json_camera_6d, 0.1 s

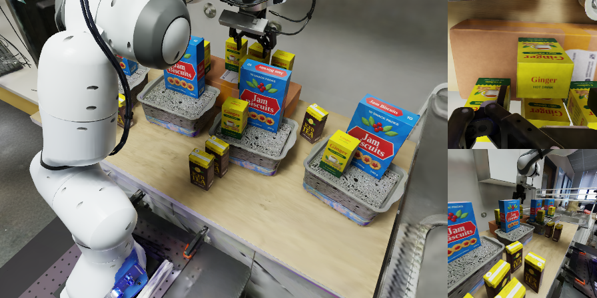R 90 -312 1031, 4 58 81, -87 -38 31, 88. Camera 790, 2 -68 -73
{"arm": {"position": [0.090, -0.312, 1.031], "rotation": [-0.488, 0.724, -0.488, -0.872, -0.377, 0.313], "gripper": 0.088}}

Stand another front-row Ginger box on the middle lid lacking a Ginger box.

{"arm": {"position": [0.092, -0.311, 1.030], "rotation": [-0.491, 0.719, -0.491, -0.870, -0.378, 0.316], "gripper": 0.088}}
